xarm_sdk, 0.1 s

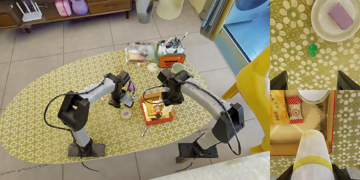R 217 -149 159, 0 0 -100, 18 -98 0, 40. L 263 140 76, 0 0 -100, -94 35 0, 58. Camera -154 30 977, 49 1 -87, 0 -100 -1
right.set_servo_cartesian([216.6, -149.3, 159.5, 179.9, 0.2, 10.4])
right.set_gripper_position(350)
left.set_servo_cartesian([263.3, 139.5, 75.9, -179.8, 0.0, -110.3])
left.set_gripper_position(502)

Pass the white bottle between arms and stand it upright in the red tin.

right.set_servo_cartesian([216.7, -148.5, 150.6, 180.0, 0.2, 10.0])
right.set_gripper_position(257)
left.set_servo_cartesian([264.0, 138.6, 68.7, -179.7, 0.0, -110.3])
left.set_gripper_position(445)
